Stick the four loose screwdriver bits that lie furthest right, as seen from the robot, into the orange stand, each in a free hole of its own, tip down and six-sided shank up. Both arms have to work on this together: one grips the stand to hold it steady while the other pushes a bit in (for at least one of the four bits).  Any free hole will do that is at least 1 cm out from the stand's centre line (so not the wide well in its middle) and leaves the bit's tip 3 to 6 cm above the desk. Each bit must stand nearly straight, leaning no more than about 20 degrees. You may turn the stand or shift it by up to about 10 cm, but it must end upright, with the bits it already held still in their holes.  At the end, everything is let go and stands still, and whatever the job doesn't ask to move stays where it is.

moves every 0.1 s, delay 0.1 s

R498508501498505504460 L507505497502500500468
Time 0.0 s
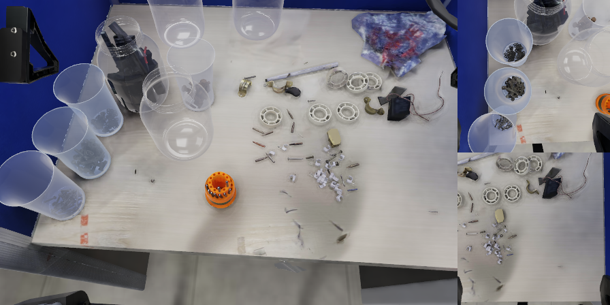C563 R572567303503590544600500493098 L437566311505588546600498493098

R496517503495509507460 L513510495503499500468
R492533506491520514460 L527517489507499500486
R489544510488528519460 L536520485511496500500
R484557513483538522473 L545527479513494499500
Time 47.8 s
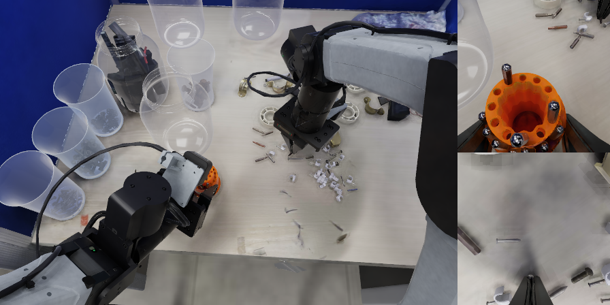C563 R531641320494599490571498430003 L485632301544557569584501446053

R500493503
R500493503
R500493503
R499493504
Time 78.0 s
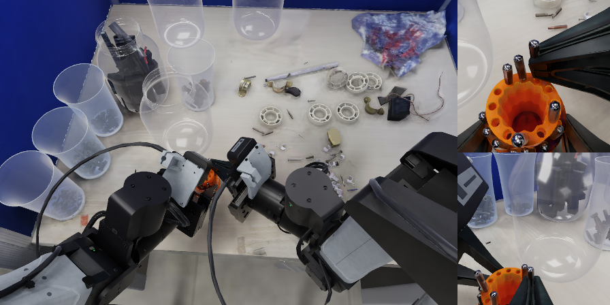C563 R490622305422519559561501579003 L485632301544557569584501446053

R499492497
R499490498
R499489498
R499489499
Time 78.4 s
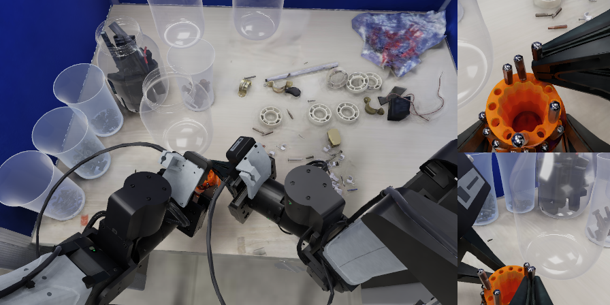C563 R491621305422521559561502580003 L485632301544557569584501446053

R499489499
R498489500
R498489500502501502500
R499489500502501502500
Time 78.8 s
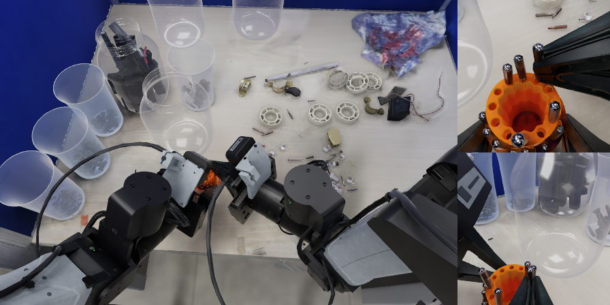C563 R491622304422522559560502580003 L485632301544557569584501446053

R499489500502501502500
R499490500503500502500
R499491501503500502500
R499491502502501502500
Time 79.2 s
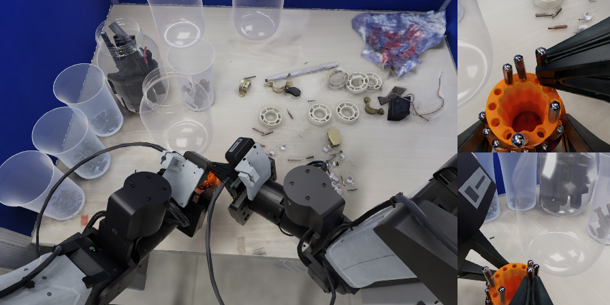C563 R491621304422523558560502580003 L485632301544557569584501446053

R499492502
R499492503502501502500
R499492504502501502500
R499492504502501502500
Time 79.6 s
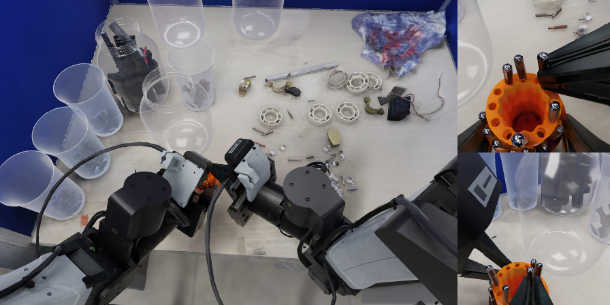C563 R490621303422523558560502580003 L485632301544557569584501446053

R499493503
R499494503
R499495503
R499495502
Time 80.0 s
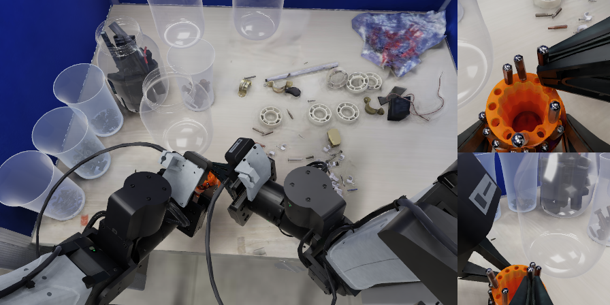C563 R490621303422522559560502580003 L485632301544557569584501446053

R499497502
R499497502
R499498502
R499499502
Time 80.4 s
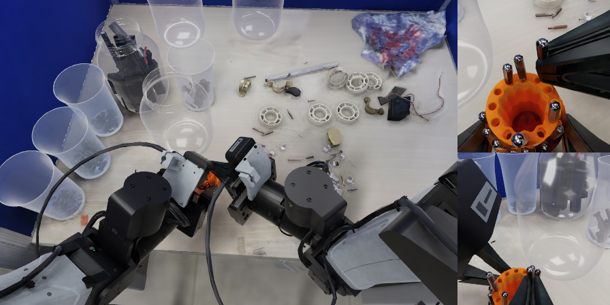C563 R490620304422521559561502580003 L485632301544557569584501446053

hold
hold
hold
hold
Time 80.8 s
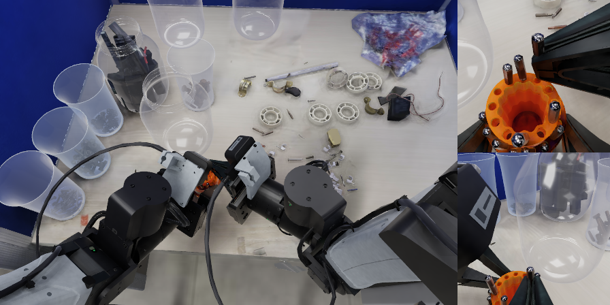C563 R490619304422521559561502579003 L485632301544557569584501446053

hold
R501501500
R501502501
R502502501
R502502501
R502502501
R502502502
R502502501
R502502501
R502503501
R502503501
R501503500
R500504499
R500503499
R500502499
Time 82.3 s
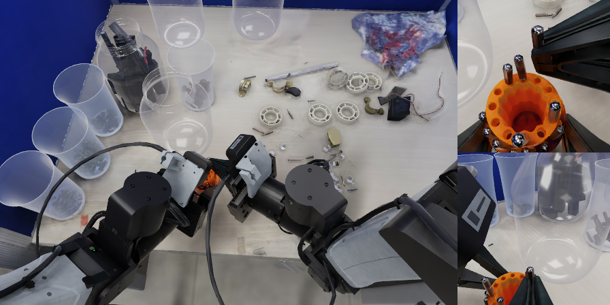C563 R490619304422520559561502579003 L485632301544557569584501446053

hold
hold
R500503500
R500504500
R500505500
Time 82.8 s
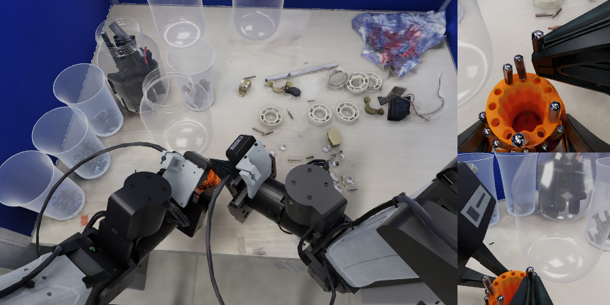C563 R490620304422521559561502580003 L485632301544557569584501446053

R501504500
R501505500
R500505500
R500506499
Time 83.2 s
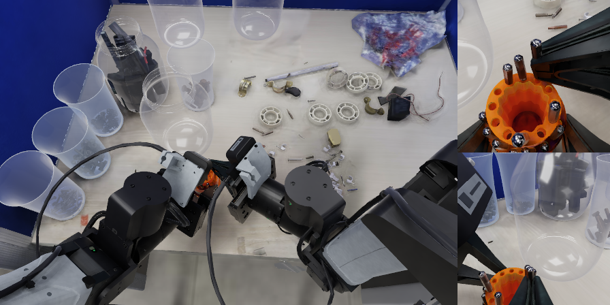C563 R490621305422521559561502580003 L485632301544557569584501446053

R500504499
R500504499
R500504499
R500503499
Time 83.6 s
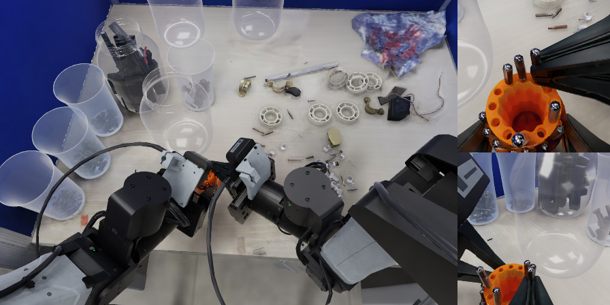C563 R490622305422520559561502580003 L485632301544557569584501446053

R500503499
R500503499
R500503499
R500503499
R500503499
R500503499
R500503499
R500503499
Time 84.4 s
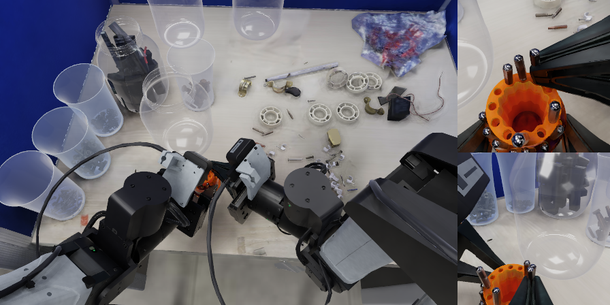C563 R490622305422520559561502580003 L485632301544557569584501446053

R501502499
R501502500
R501502500
R500502499
R500502499500500499516
R501502500500500499516
R501502500500500499510
R500502498
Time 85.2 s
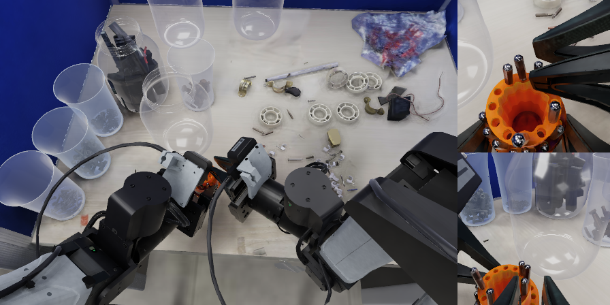C563 R491622305423520560562502579018 L485632301544557569584501446053

R499502498
R500502498
R501500497
R503499496
R509493491
R515487486
R528480487499499500500
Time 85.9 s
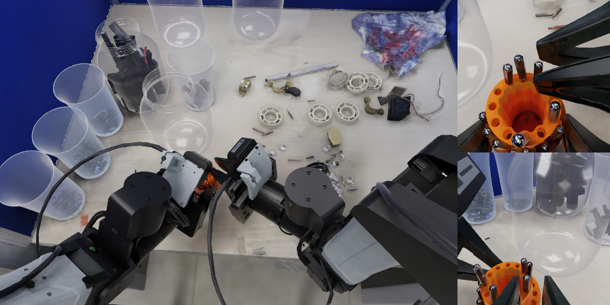C563 R492623304423522559561502579018 L485632301544557569584501446053

R536471495500501501500
R541466521491508493500
R542471541480514484500
R540462564480517479500
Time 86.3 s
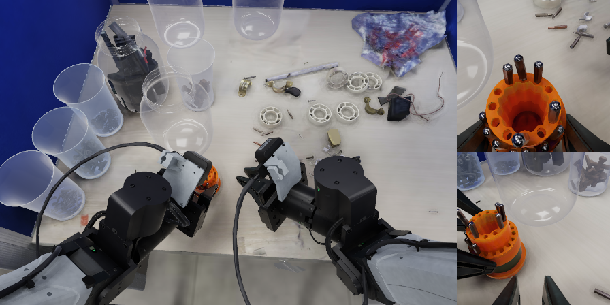C563 R504626301428541556565510575018 L485632301544557569584501446053

R537455580484518477500
R539468580482517474500
R541482576480515472500
R537492570482513474500
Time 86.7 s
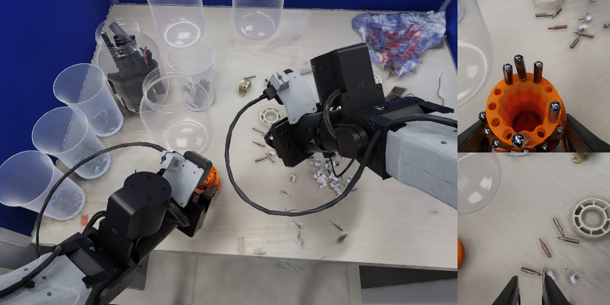C563 R519621320459584536582516555018 L485632301544557569584501446053

R534499565485511476500
R526509551487508479500
R521516542488507481500
R514517531491505484500
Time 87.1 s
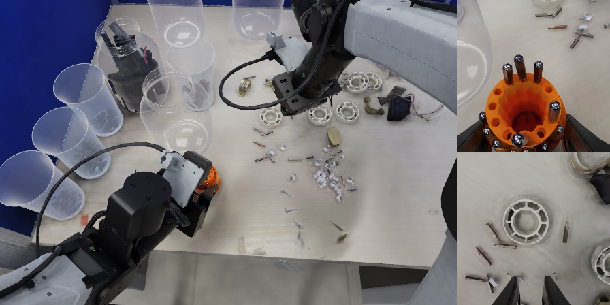C563 R527626335485598510590509544018 L485632301544557569584501446053

R510516526494505486500
R507509520497504489500
R505505518499504492500
R503498515503504495500
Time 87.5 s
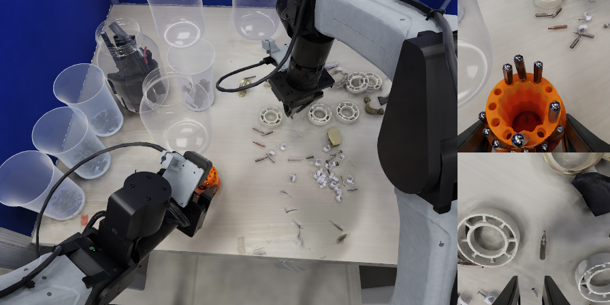C563 R531634339499600494591504541018 L485632301544557569584501446053

R501495514505503497500
R500493512505502498500
R500492512505502498500
R499494510505502498500
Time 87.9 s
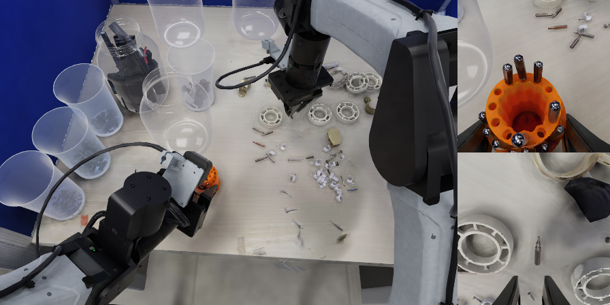C563 R531634340500600493592503540018 L485632301544557569584501446053

R500494510505502498500
R499495508504501499500
R498495506503501500500
R498497504
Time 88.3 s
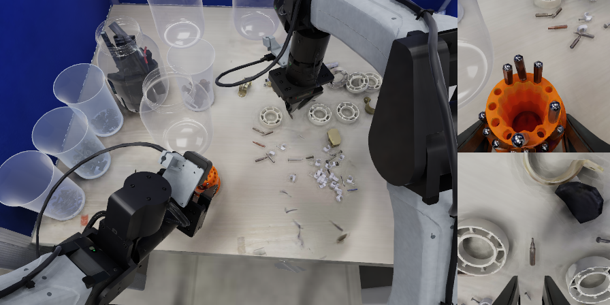C563 R531633341502600495592500538018 L485632301544557569584501446053

R498498503
R499499502
hold
hold
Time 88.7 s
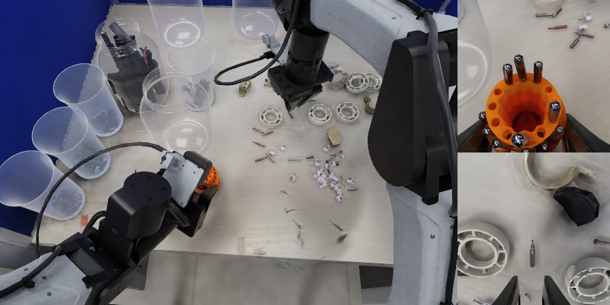C563 R531633342502600496593500538018 L485632301544557569584501446053

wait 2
R502504496500501500500
R503509492500502500500
R504512489
R505510487
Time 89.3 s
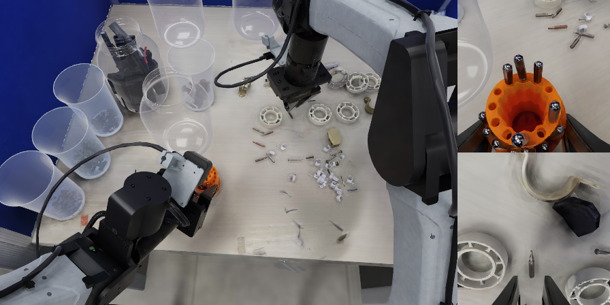C563 R531636342501600497593500537018 L485632301544557569584501446053

R503506493
R503505493
R503505495
R502506495
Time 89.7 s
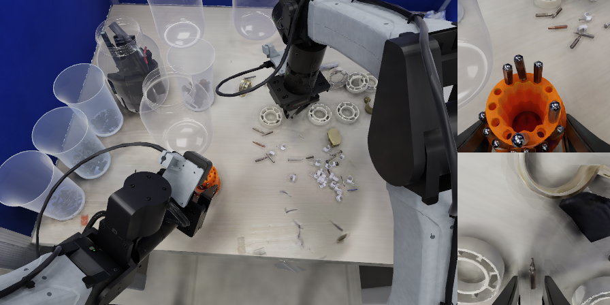C563 R531639342501600497593500537018 L485632301544557569584501446053

R502507496
R502509496
R503509495
R503509494
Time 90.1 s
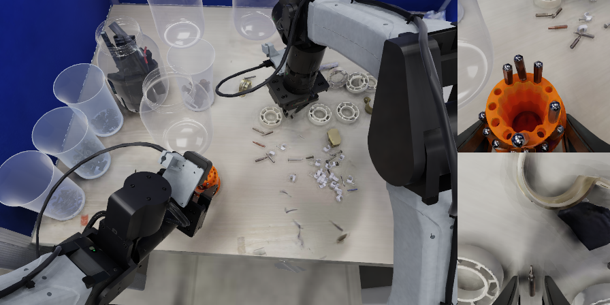C563 R531640343501600499593500536018 L485632301544557569584501446053

R503509493497501499500
R503509493497501499500
R503509493497501499500
R503508493497501499500
R502506495
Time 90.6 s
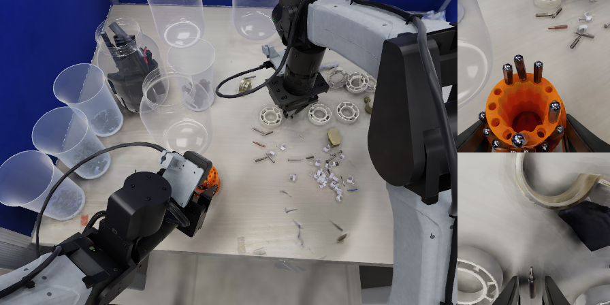C563 R531641342501600498593500536018 L485632301544557569584501446053

R502503497
R502503497
R502503497
R502503497
R502503497
R502503497
R502503497
R502503497
R502503497
R502503497
R502503497499500499494
R502503497499500499494
R501503497499500500491
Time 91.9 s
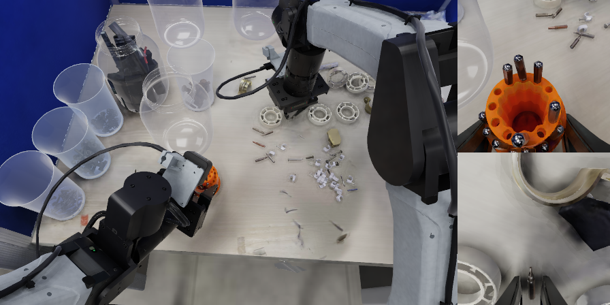C563 R531641342502600498593499536015 L485632301544557569584501446053

R501503497499500500492
R501503497498500500495
R501503497
R501503497
